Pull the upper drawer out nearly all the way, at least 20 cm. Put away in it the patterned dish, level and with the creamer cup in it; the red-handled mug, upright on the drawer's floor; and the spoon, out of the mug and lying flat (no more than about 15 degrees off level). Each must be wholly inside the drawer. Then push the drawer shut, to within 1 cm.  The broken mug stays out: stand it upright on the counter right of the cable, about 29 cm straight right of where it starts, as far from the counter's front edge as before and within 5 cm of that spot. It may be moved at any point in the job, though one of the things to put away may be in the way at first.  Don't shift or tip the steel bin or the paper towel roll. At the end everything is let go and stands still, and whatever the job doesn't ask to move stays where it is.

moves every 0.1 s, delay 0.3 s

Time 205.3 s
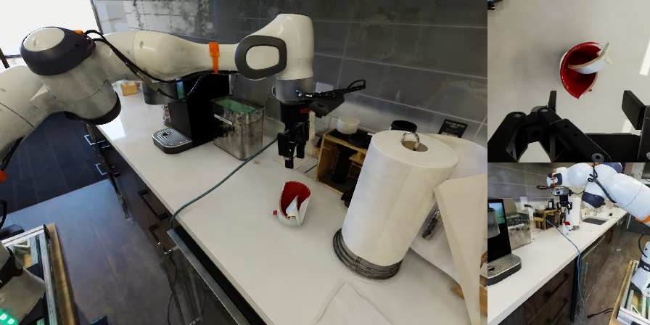C534 R533592385509598484441492420071e409534380

R502501499
R503501499
R503501499
R503500499
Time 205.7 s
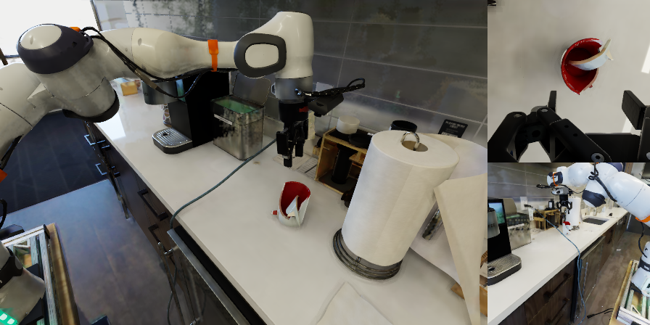C534 R533592386509599485441493419071e408533380

R503500499
R502500499
R502500499
hold
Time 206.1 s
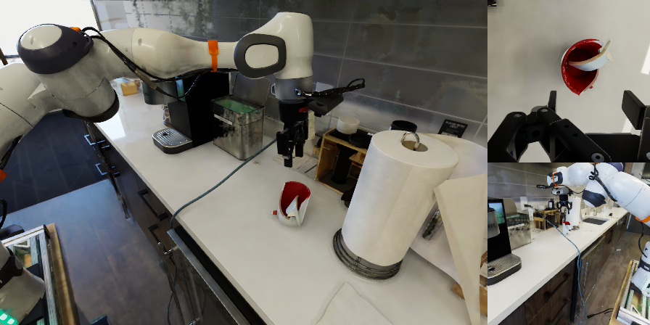C534 R533592386509598485442493419071e408533380

hold
hold
hold
hold
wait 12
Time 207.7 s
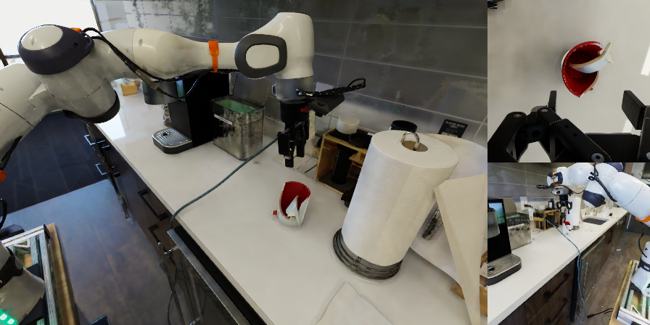C534 R534592385509598484442493419071e409534380

done
